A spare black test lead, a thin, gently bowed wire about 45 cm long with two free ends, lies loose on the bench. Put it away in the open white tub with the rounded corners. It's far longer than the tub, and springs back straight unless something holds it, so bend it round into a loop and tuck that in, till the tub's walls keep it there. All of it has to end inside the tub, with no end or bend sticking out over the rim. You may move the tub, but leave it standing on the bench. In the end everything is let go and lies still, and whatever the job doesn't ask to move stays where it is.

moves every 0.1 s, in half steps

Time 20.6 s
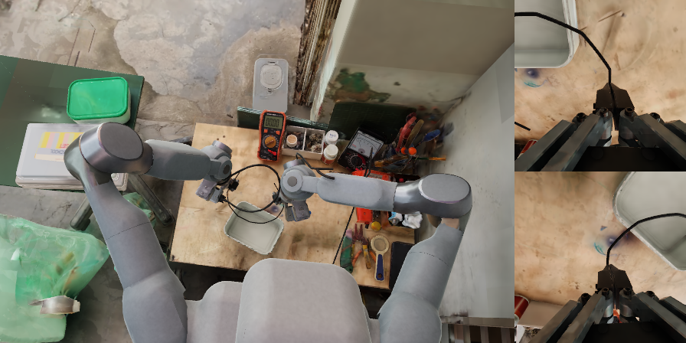C571 R520830339491599511404494474002e606719307 L478831350511599508414505551002e421682322

R490496480501480502499 L517498481501536497499
R490496483503482501499 L518498482501536497498e500500500
R490494483504480503499 L519498480501536497498e500500500
R490496483504480503499 L522498481500536496499
R490496483504480503499 L519500480500538496498
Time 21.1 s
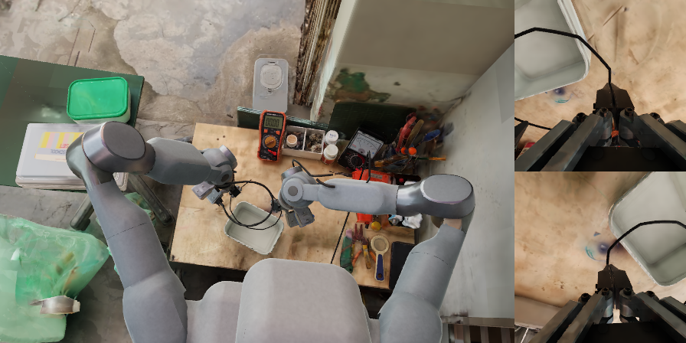C571 R517829334487599511410493457002e607718307 L483831346517599505437507577002e423682323

R490496483502480504499 L517500481501538497498
R492496484501480502499e495472509 L518498482501536497498
R491496486504482503499e493466512 L518498482501536497498
R490494489505482502499 L516498483500536496498
R493496486504482503499 L517498481500536496499
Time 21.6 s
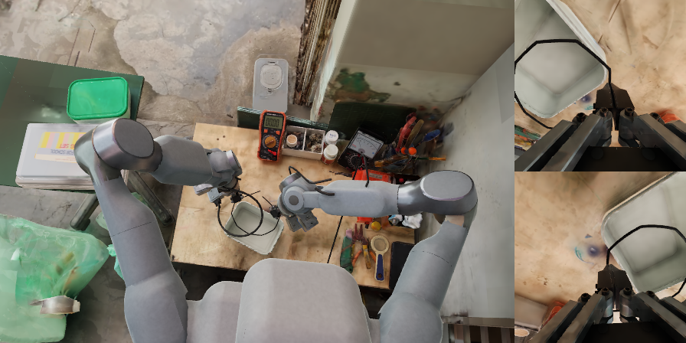C571 R515829330482598511419492442002e606713308 L487831341520598498466508594002e427680324

R490496485502480504499 L515498486501536497499
R493496486502482504499e492468511 L517498485500538496498
R492496488504484503499e486460513 L515498486500536496498e515498504
R494494492505482502499 L514500487500536496498e513500505
R492496488504484503499 L517500485500536496498
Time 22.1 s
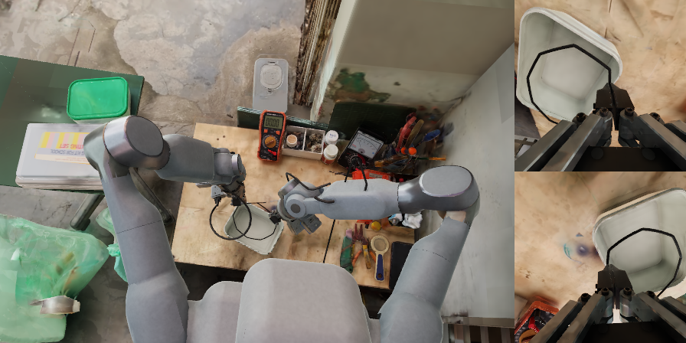C571 R512829326478597509429491430002e605708310 L491831336523597491500509600002e432679325

R496496491501490502499 L509500491499520498499
R497496493501492502499e486466511 L507500492499518498498
R498496496502490504499e482458513 L507498492499522498498
R498496496503490501499 L509498491499522498498
L505498497501512497499
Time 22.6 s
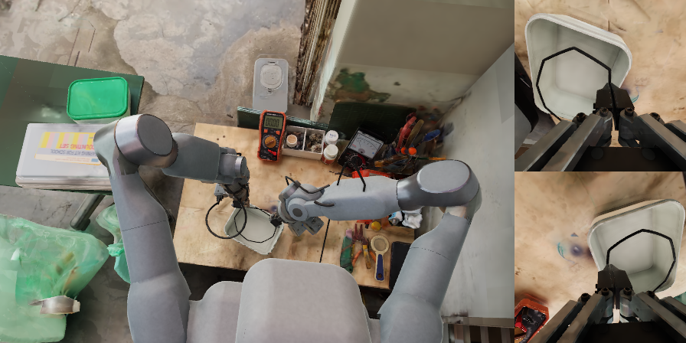C571 R512829324475597508435490425002e603703311 L493831333522596486518510598002e436678326

R496496497503494501499 L505498497501512497498
R496496497504492503499e489476505 L506498495499518498498
R496496495502492504499e486472507 L510498493499522498498
R497496499501494502499 L508500498501518497498e501506502
L504500498500508500499e493508499
